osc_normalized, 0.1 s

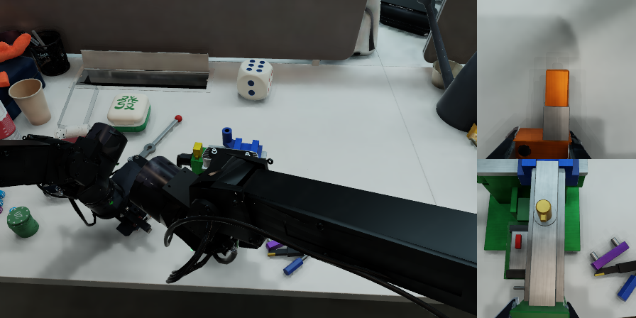R 279 1 139, 58 -5 -81, -9 -100 -1, 34. L 349 197 15, 25 -16 -96, -54 -84 -1, 36. Camera -32 -36 616, 68 5 -73, 7 -100 0

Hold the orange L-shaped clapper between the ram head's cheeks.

[0.003, -0.003, -0.004, 0.000, 0.000, 0.000, 1.00, -0.003, 0.001, -0.013, -0.015, 0.000, 0.000, 1.00]
